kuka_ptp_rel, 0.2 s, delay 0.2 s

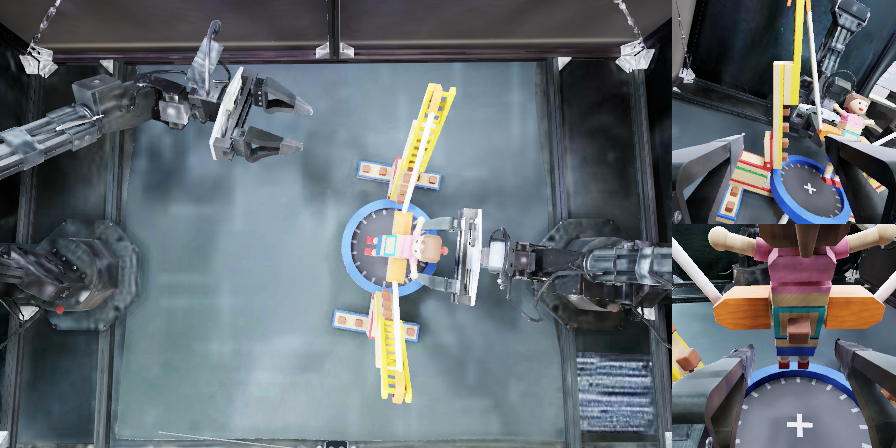R joints -7 -1 75 0 -77 -1, 37 -113 156, 11 99 3, 99 -11 2, 57. L joints 52 7 34 71 -69 -68, 210 49 235, -17 -98 -1, -91 16 39, 61. Camera 0 -7 853, 11 1 -99, 0 -100 -1

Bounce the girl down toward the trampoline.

R: PTP_REL {A1 0.23, A2 0.57, A3 -2.00, A4 0.51, A5 0.81, A6 -0.03}
R: GRIP(58.4)
L: GRIP(61.3)
